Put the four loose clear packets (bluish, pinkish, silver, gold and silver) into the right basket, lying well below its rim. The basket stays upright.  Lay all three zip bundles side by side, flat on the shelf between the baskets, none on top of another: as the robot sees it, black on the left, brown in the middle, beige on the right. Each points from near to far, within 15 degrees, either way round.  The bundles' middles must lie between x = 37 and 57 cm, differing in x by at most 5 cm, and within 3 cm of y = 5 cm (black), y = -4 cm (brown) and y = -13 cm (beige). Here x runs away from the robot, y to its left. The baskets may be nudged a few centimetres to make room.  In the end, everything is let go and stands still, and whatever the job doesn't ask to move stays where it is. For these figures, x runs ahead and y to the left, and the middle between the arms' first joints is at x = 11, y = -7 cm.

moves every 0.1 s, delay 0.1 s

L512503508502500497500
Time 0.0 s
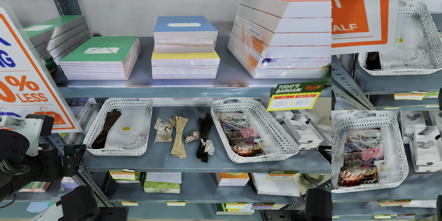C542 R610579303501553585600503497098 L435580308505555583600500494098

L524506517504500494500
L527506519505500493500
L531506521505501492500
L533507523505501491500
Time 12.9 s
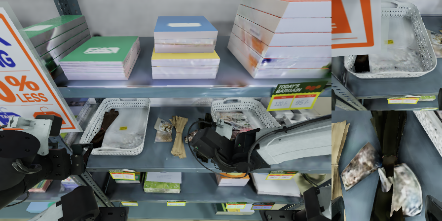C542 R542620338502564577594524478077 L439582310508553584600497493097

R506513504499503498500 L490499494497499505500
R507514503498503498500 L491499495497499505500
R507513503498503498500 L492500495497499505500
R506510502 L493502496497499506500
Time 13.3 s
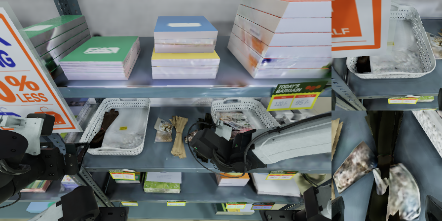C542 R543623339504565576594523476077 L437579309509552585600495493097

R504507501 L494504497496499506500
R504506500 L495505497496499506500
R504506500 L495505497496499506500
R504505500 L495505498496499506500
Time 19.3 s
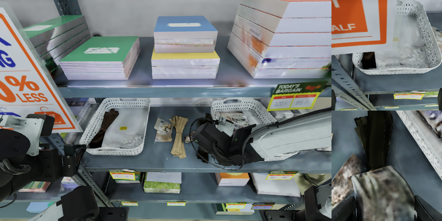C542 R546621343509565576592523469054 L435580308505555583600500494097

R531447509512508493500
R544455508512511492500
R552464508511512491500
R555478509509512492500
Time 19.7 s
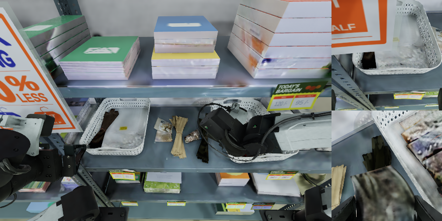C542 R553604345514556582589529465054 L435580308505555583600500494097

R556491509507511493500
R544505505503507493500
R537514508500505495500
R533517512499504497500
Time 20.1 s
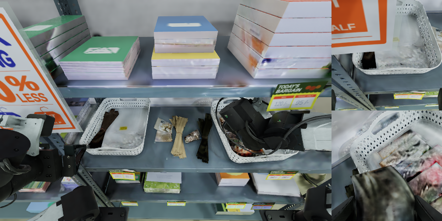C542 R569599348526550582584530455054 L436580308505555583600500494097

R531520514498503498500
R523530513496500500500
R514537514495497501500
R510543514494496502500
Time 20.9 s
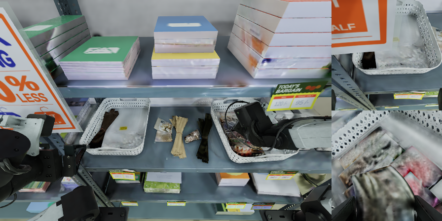C542 R585616355533558574579526445054 L436580308505555583600500494097

R501527504497496501500
R502524502496497500500
R505523500496498499500
R505522498495498498500
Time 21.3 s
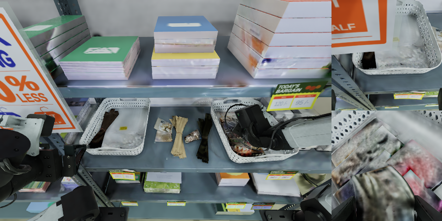C542 R586621357531561573579527444054 L436580308505555583600500494097

R505521497495497498500
R504522496495497498500
R504521496495497498500
R502519496496497498500
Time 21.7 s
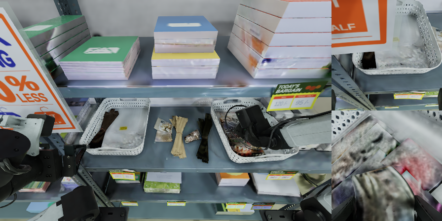C542 R588623357532562571578525443054 L436580308505555583600500494097

R501515496497497498500
R501514495497497498500
R501514495497497498500
R501512496498497499520
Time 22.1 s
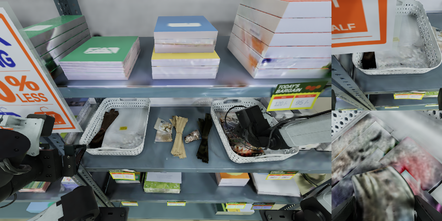C542 R588624357532563571578525443054 L436580308505555583600500494097

R500507498499498499520
R499502500500499500513
hold
hold
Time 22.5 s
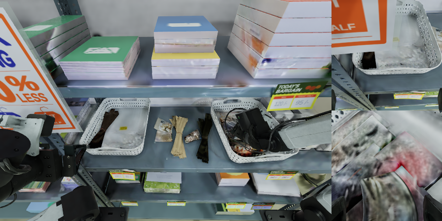C542 R589626356531564571579523444073 L436580308505555583600500494097

hold
R501490496498500498500
R503480491496501496500
R495462488499501495500
R486446490504501495500
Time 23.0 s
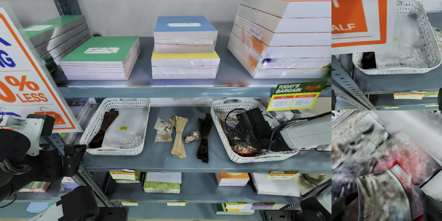C542 R589625354532565569580521444073 L436580308505555583600500494097

R473444485507500494520
R468451479507501492520
R469465476505501491510
R473474477505503491500
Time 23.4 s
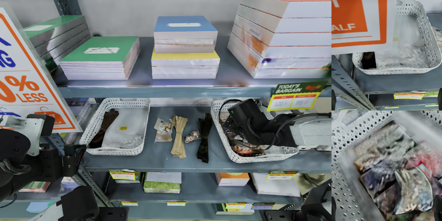C542 R576610352528559576585522452093 L436580308505555583600500494097

R477479479505504491500
R475485482504504491500
R473486484504503492500
R472486486504503493500
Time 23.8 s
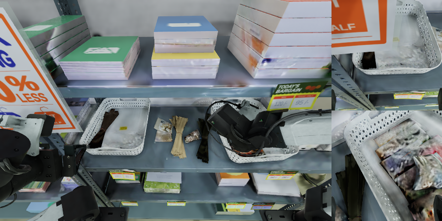C542 R562605346527555579588519456093 L436580308505555583600500494097

R483487489504504494500
R483489491504504493500
R480491491504504493500
R469492490503502492500
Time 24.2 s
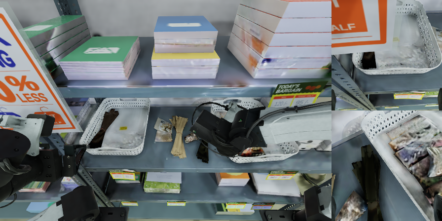C542 R552603343528554579588518457093 L436580308505555583600500494097

R479493492503502493500
R480494493503503493500
R479495494503504493500
R468496494503503492500
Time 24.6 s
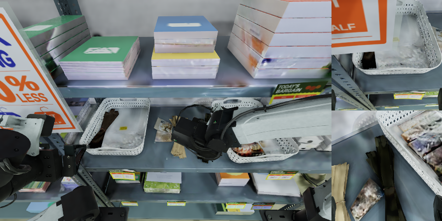C542 R540604342529553579589517457093 L436580308505555583600500494097

R480495493503502493500
R483496494503502492500
R482496496503503492500
R474497498503503493500
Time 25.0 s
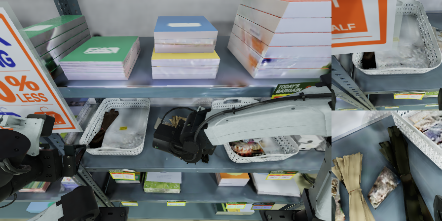C542 R529605341530553579588516456093 L436580308505555583600500494097

R471500497503503492500
R472500498503503491500
R482498498503502491500
R485498501503503490500
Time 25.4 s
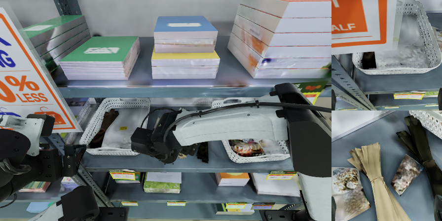C542 R517607342531553579587517454093 L436580308505555583600500494097

R486498504503504489500
R481498512504504490500
R485500515504504489500
R495497524503504488500
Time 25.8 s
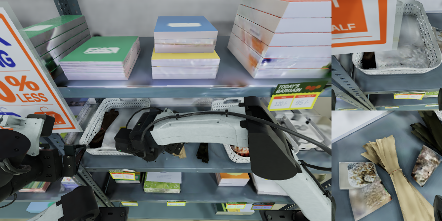C542 R504609344533553578585519452093 L436580308505555583600500494097

R500494532504504489500
R513494541502504488500
R521496545499503486500
R522499542497502484500
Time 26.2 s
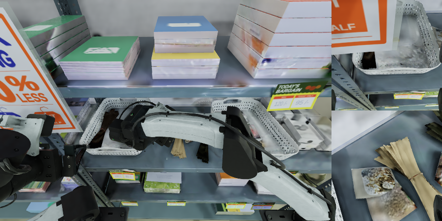C542 R499609353535552578583522448093 L436580308505555583600500494097

R520504530491498483500
R519511517484494481500
R513514500478489482500
R503515490476487487500
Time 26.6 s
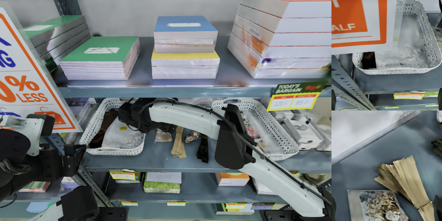C542 R504609366540554574583513446093 L436580308505555583600500494097

R494513485476485492500
R491510485476484495500
R488508486477484498500
R487506487478483500500
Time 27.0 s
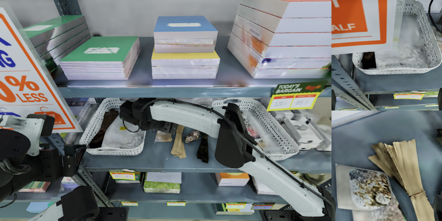C542 R502616364534568565590496457093 L436580308505555583600500494097

R487505490478483503500
R487504492479483504500
R490501494479483505500
R491499494479483506500
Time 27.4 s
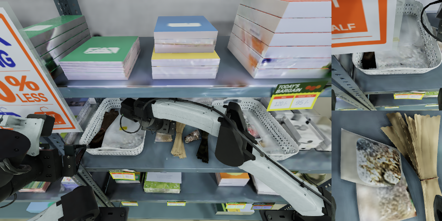C542 R497621362523581553596491473093 L436580308505555583600500494097

R492496496480484508500
R492494496481484509500
R494491497485487507500
R497490497490490505500
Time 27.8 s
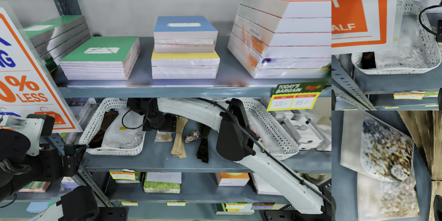C542 R496626362513592538599492487093 L436580308505555583600500494097

R499491497493493503500
R504499495493495500500
R506499496494497499500
R506498497496498499500
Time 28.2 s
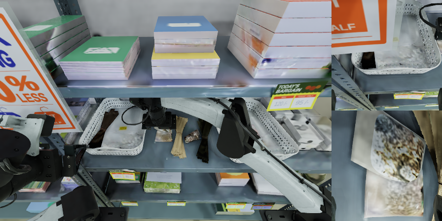C542 R495625363506594533600496494093 L436580308505555583600500494097

R506498497497499499500
R505497496498499498500
R506497495498499498500
R505496496
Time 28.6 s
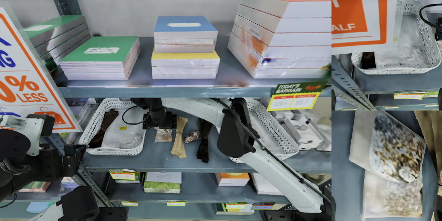C542 R495625363505595532600496495093 L436580308505555583600500494097

R505496496
R504493497
R503493498
R503493498
R503494498
R503494498
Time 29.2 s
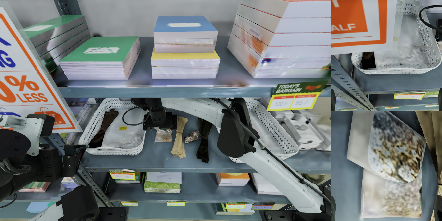C542 R496626362506595531600495496093 L436580308505555583600500494097

R502495499
R502497499
hold
hold
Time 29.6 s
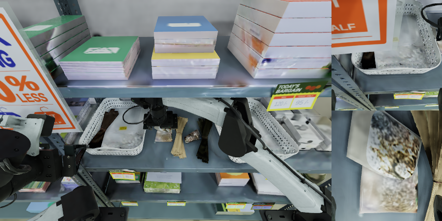C542 R496624362506595531600495496093 L436580308505555583600500494097

hold
R500504500498500500500
R501507501496500501500
R501509501495499502500
R500512502494499503500
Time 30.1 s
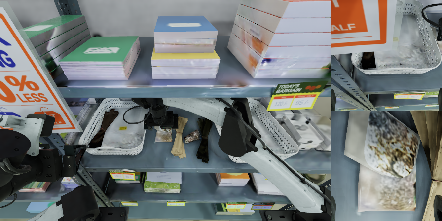C542 R497624362506596529600495496093 L436580308505555583600500494097

R499514501494499503500
R496514500494498503500
R495515500494498503500
R495517500494498503500
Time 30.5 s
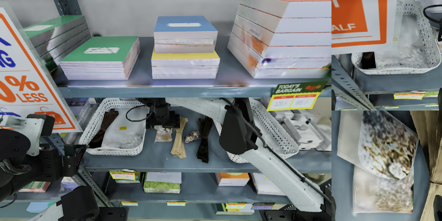C542 R498626362504597523600497497093 L436580308505555583600500494097

R496519501494498503500
R497522501493498503500
R497524501494499502500
R496527500495499501500
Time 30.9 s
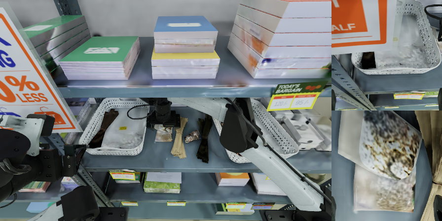C542 R498626362500598518600500498093 L436580308505555583600500494097

R495529500496499500500
R495531499496499500500
R496532500498499499500
R497534500500499499500
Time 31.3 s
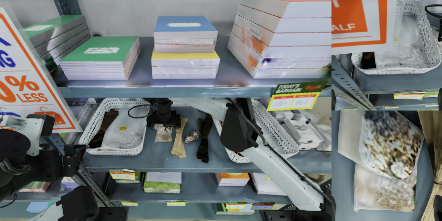C542 R498627362499599516600501498093 L436580308505555583600500494097

R496531502
R493520504
R500500500500500500500
R500500500
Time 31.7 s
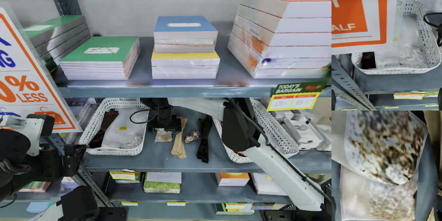C542 R500632361501599514600499499093 L436580308505555583600500494097

hold
hold
R498502501501500501494
R498503502501500501494
